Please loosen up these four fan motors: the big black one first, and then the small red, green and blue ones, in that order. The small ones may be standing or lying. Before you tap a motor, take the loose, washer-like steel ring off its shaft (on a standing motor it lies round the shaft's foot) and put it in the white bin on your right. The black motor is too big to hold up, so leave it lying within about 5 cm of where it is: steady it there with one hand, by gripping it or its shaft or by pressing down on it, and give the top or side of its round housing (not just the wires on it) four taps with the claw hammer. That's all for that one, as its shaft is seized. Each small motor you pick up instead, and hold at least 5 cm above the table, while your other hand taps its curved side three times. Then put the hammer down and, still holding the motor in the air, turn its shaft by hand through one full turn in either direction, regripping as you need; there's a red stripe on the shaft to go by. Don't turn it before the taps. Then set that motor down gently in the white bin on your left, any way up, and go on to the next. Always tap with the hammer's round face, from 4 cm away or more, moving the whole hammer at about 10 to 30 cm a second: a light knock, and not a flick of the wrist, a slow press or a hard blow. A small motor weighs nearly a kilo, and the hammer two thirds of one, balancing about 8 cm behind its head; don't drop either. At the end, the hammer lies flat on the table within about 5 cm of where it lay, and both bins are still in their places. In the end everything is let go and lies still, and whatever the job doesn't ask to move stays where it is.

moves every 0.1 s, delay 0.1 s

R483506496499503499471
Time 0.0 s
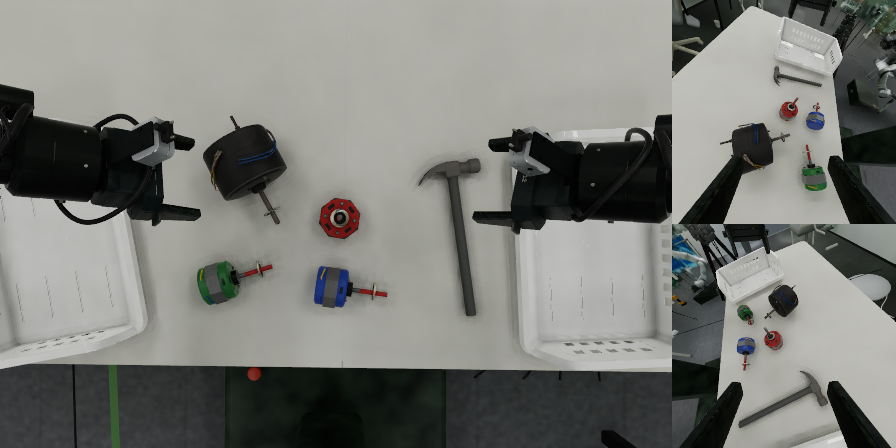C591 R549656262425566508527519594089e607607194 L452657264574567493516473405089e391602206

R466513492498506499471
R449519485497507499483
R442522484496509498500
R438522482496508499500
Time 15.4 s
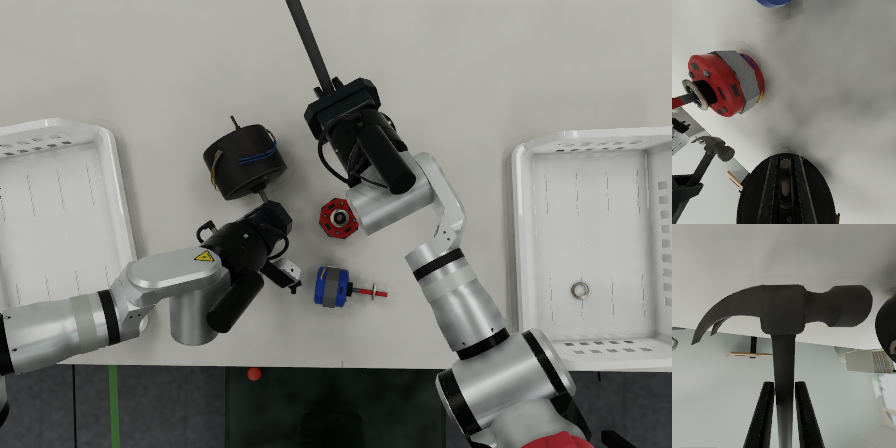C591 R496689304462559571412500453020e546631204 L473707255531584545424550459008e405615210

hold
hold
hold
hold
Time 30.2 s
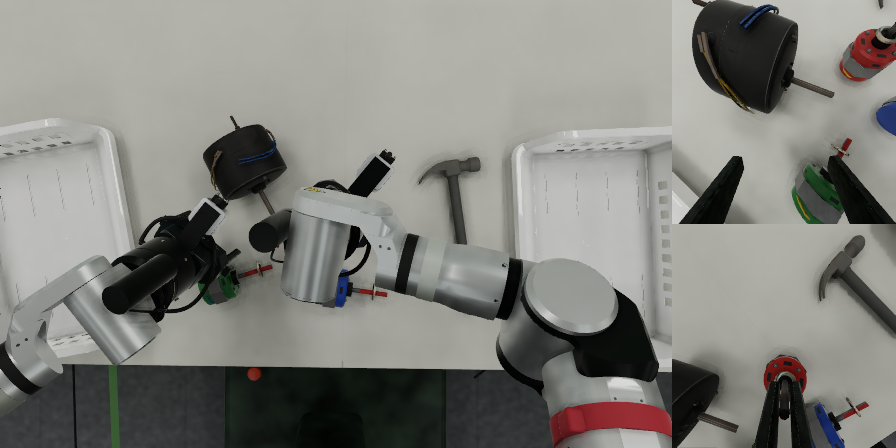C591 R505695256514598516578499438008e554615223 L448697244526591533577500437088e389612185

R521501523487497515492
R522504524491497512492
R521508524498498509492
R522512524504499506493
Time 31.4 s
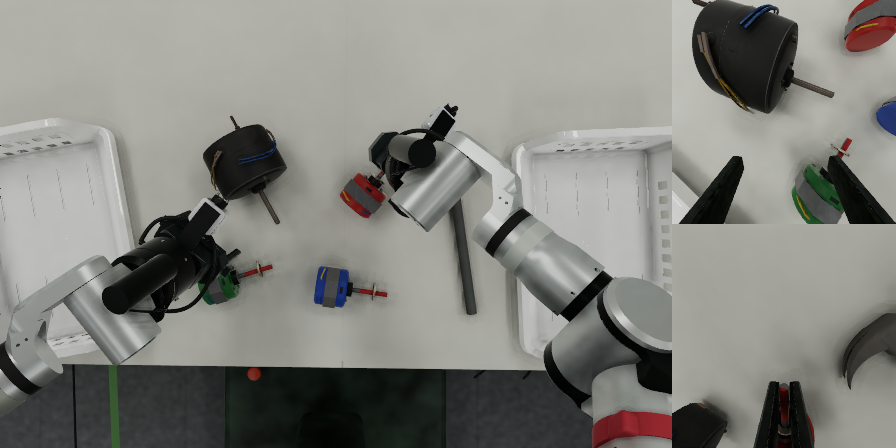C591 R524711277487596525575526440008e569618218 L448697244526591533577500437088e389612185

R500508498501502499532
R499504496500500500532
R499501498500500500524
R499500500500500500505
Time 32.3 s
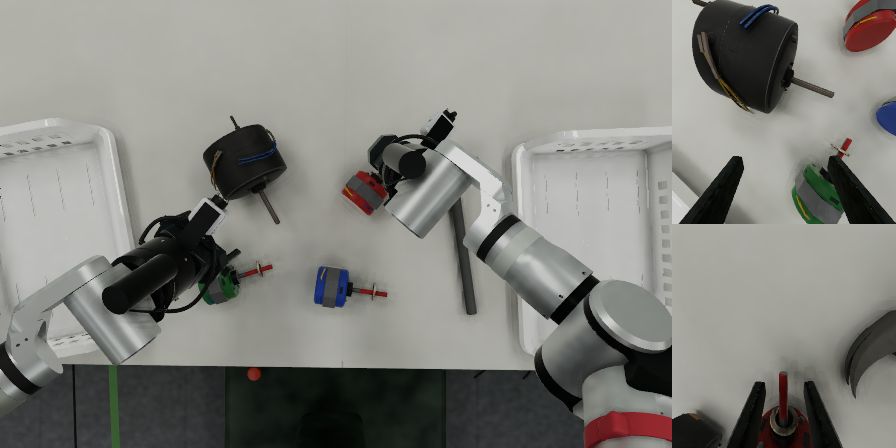C591 R524713277489596527574526438039e569619217 L448697244526591533577500437088e389613185

R508465495501492506517 L528483507502501501500
R521454492504486510509 L546476513504502500500
R528450488506481514500 L554476515504502500500
R533452487508481516500 L561482514503502498500
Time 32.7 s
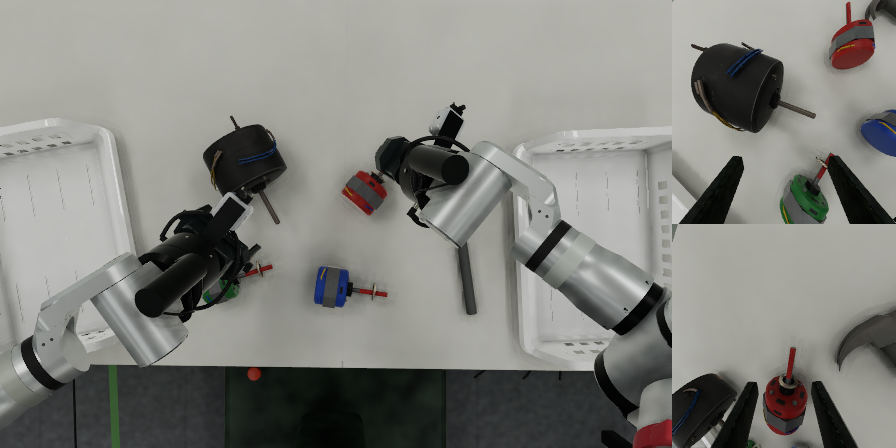C591 R526698273471592527580539454055e584614214 L460691247524590535577504436088e395618188

R533454487509482516500 L563489515502501498500
R532459487510484515500 L561502514500501498500
R529464488510486513500e533484469 L561511514499501496500
R520480492505493508500e518495478 L535509508e531513508
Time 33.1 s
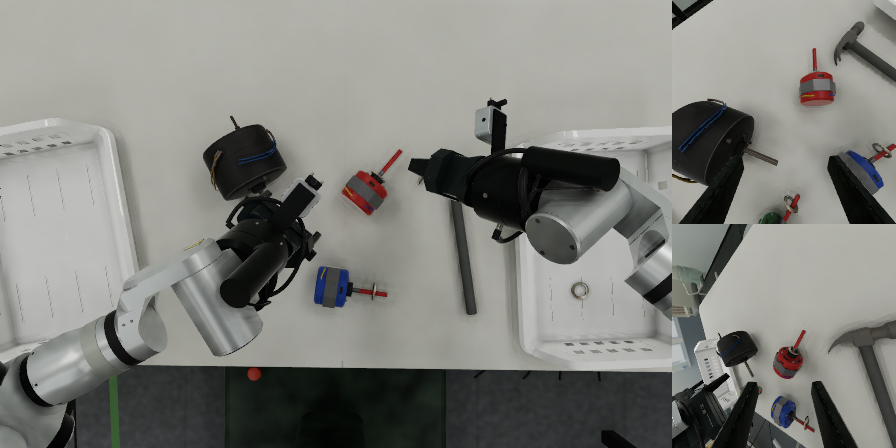C591 R536680268443578527577562484055e605603204 L484689252527589536576502436088e412628197

R519478491506493509500 L534512507499501498500e532511507
R520467487511487513500 L543521510498500499500
R528460485515487516500 L546516508497499500500
R520477489509493510500 L525506505
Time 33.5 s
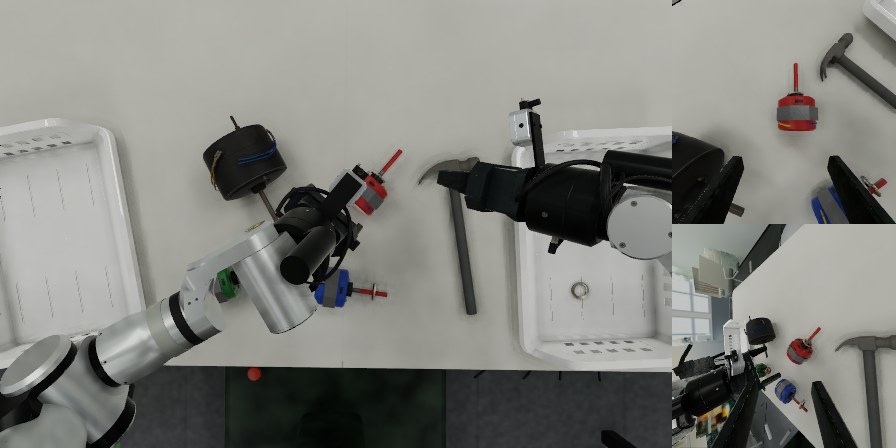C591 R542666263426562526566575509055e611601193 L501695255529590533577499436088e427632201

R522476488509493511500 L520504505499499502500
R521465487514490515500 L511505503
R524467489514493515500 L508500501
R512484492507496508500
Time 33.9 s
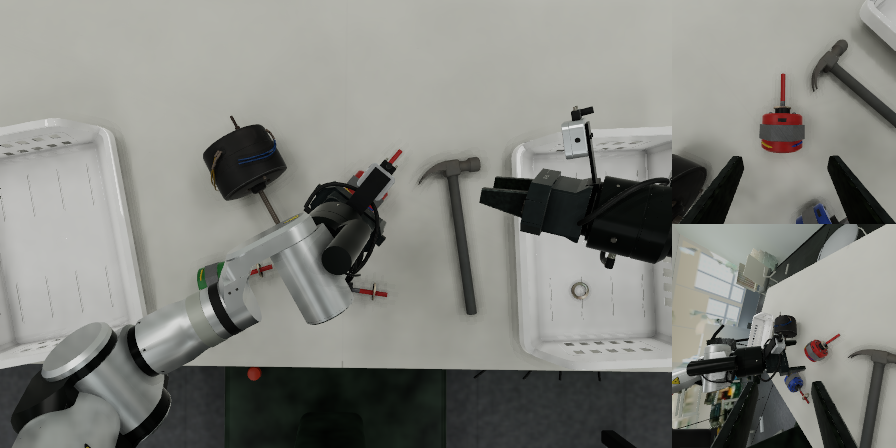C591 R550653258413542525548582532055e613603184 L508697256528590532577499437088e436633204

R504497498 Le498497505
Le498497504
L498501501
hold
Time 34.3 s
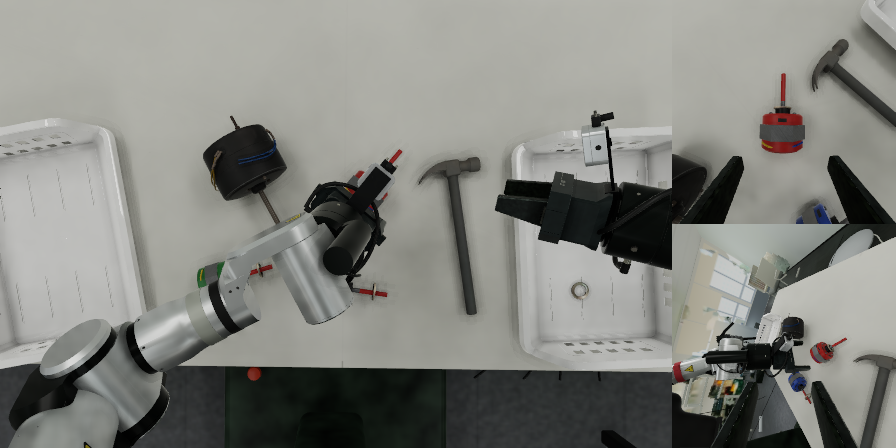C591 R552651257411537525544582536055e613604182 L508697256527591532577499437088e436632204

hold
hold
hold
hold
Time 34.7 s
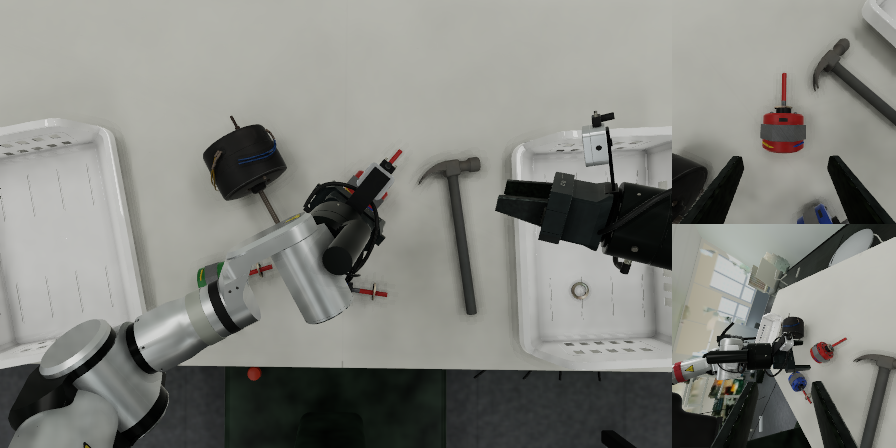C591 R552651257410537525544582536055e613604182 L508697256527591533577500437088e436632205

hold
L503511506500501501500
L506523512
L509527513500502500500
L509526511
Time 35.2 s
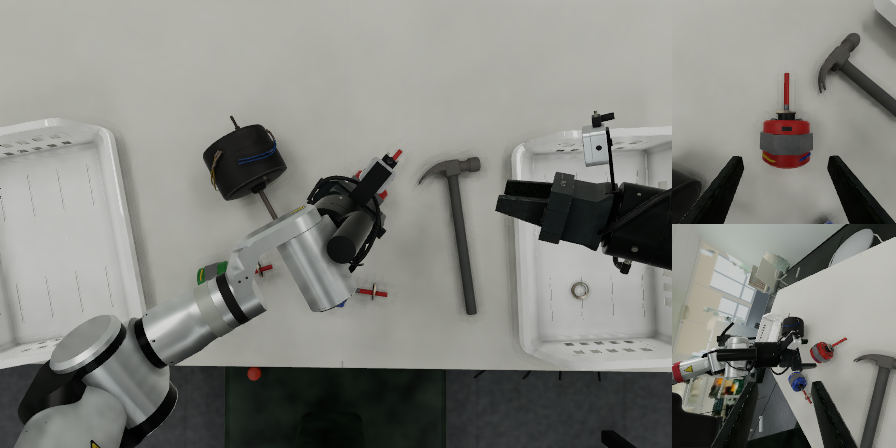C591 R552651257410537525544582536055e613604182 L509703260527591532577500436088e440631206

L508523509
L508521507e518493511
L506511504500500500467e509493511
L501502502501501501467
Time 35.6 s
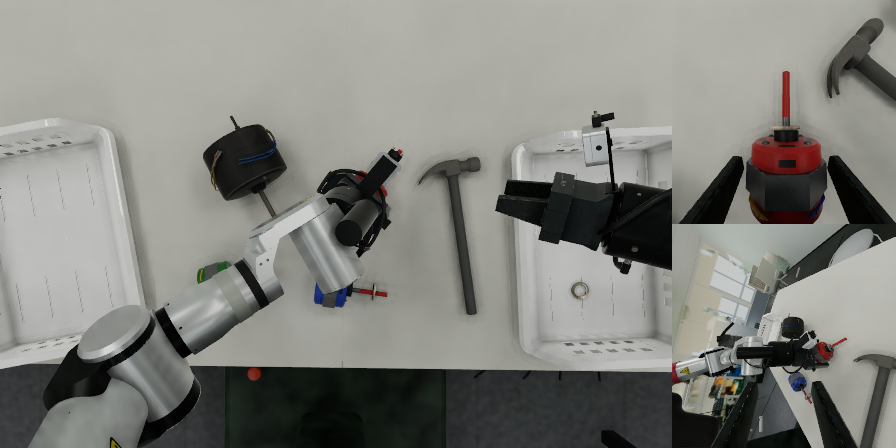C591 R552651257410537525544582536055e613604182 L512713263528591532576500435082e446630209

L501499500500501500480
L500500500500500500487
L500500500500500500486
L500500500500500500486
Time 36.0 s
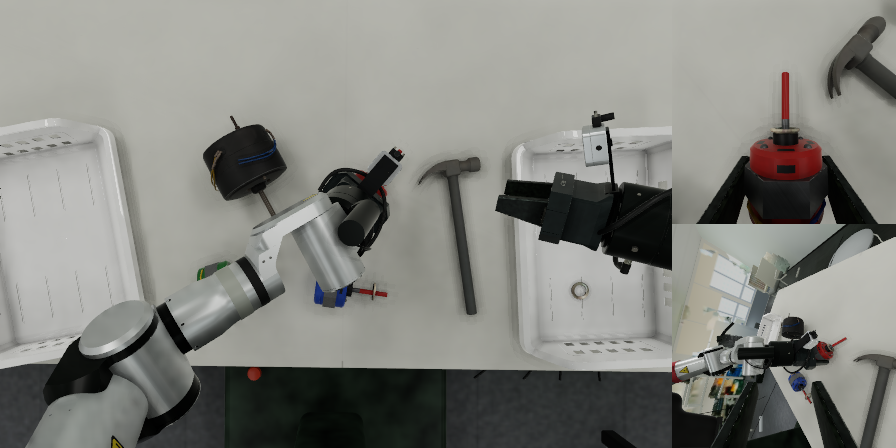C591 R552651257410537525544582536055e613604182 L512713263528591532576500435070e447629210

L500485500
L500470500
L504455502504500497490
L505450501506501495490
R485503500 L501450495512501488490
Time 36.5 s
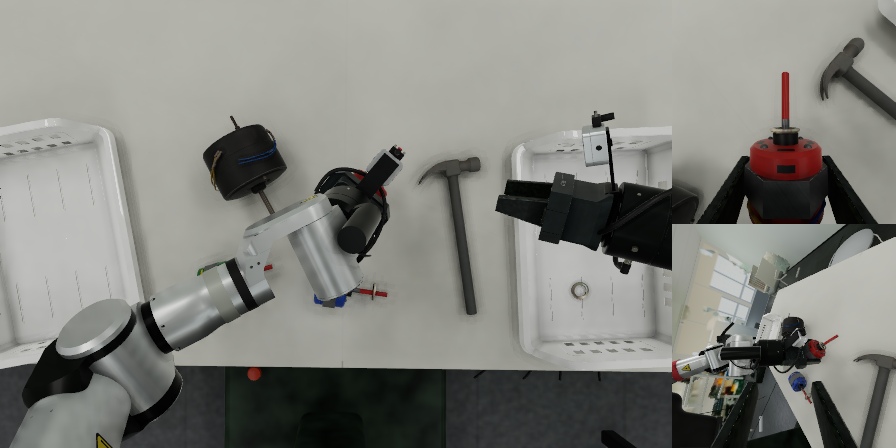C591 R552651257410537525544582536055e613604182 L511701262527590533576501435070e439629210

R470506500 L498450491518501483490
R455508499 L495450484520501480490e451507463
R448508499 L496447483522501479490
R454506499 L497455485518501483490
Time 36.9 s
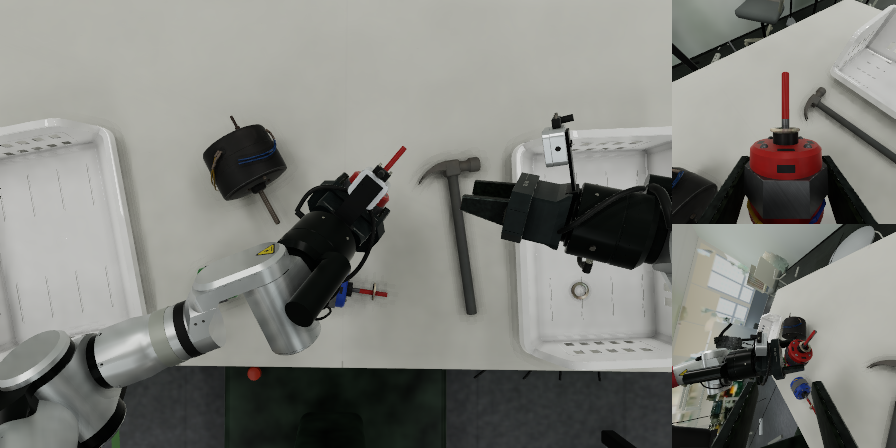C591 R540654257411538525545582535055e611607183 L510681259547570554576499435070e423631200

R463504499 L497464488514501486490
R480502500 L499479495508500492490
R492499500 L501490498502500497490
L502494501
